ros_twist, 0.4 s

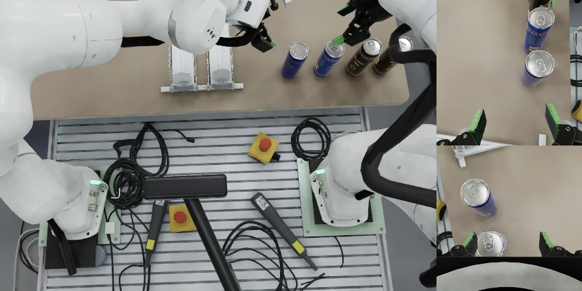R 350 -364 179, 11 43 -90, 96 -26 -1, 80. L 349 -182 173, 11 -56 -82, -98 -19 0, 80. Camera -142 -24 992, 23 -2 -97, -5 -100 1

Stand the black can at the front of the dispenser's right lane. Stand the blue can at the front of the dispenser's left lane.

right_twist: {linear: {x: -0.042, y: -0.110, z: -0.004}, angular: {x: 0.06, y: -0.01, z: 0.33}}
right_gripper: {position: 0.080}
left_twist: {linear: {x: -0.042, y: -0.105, z: 0.004}, angular: {x: 0.00, y: -0.01, z: -0.01}}
left_gripper: {position: 0.081}
